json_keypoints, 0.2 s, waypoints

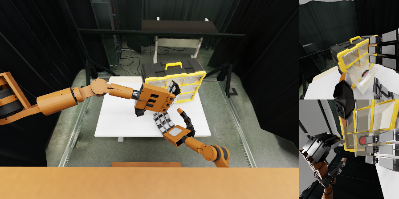R 494 -156 182, 59 19 79, -6 -96 28, 75, tips -133 -43 139, -178 -129 131, -155 -159 127, -129 -184 116. L 545 -22 296, 90 29 -33, 39 -86 32, 92, tips -133 48 137, -185 152 123, -160 181 122, -131 205 111. Camera 86 -1 857, 59 -2 -80, 0 -100 2
{"right": {"points": [423.5, -179.1, 87.6, 497.1, -110.8, 168.7, 491.2, -201.5, 195.1], "thumb": [-133.0, -43.5, 138.7], "index": [-177.8, -129.3, 130.6], "middle": [-155.2, -159.0, 126.7], "ring": [-129.1, -184.0, 116.2]}, "left": {"points": [437.0, -56.8, 335.4, 567.0, -70.8, 314.3, 523.3, 26.0, 278.4], "thumb": [-132.6, 48.1, 137.4], "index": [-184.5, 152.0, 122.5], "middle": [-159.9, 181.3, 121.8], "ring": [-131.4, 204.7, 110.5]}}

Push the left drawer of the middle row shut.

{"right": {"points": [457.2, -170.2, 90.6, 530.0, -102.6, 172.6, 524.4, -192.6, 198.2], "thumb": [-132.8, -42.9, 139.1], "index": [-178.5, -129.9, 130.6], "middle": [-155.5, -159.1, 125.9], "ring": [-128.8, -183.8, 116.3]}, "left": {"points": [423.1, -11.5, 338.9, 553.0, -24.6, 318.0, 509.4, 71.2, 282.4], "thumb": [-132.7, 48.2, 137.4], "index": [-184.6, 152.0, 122.5], "middle": [-159.3, 180.8, 122.2], "ring": [-131.0, 204.3, 110.8]}}
